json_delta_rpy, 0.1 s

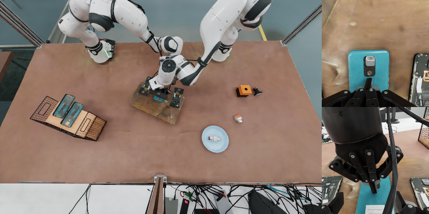R 364 31 107, 84 -32 -44, -36 -93 -1, 89. L 397 12 87, -9 -14 -99, -37 -91 17, 0. Camera 824 30 934, -35 -2 -94, 0 100 -2

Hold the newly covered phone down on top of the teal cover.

{"right": {"position": {"x": 0.1, "y": -0.3, "z": -0.1}, "rotation": {"roll": -0.2, "pitch": -0.2, "yaw": 0.0}, "grip": 1.00}, "left": {"position": {"x": -0.1, "y": 0.3, "z": 0.4}}}
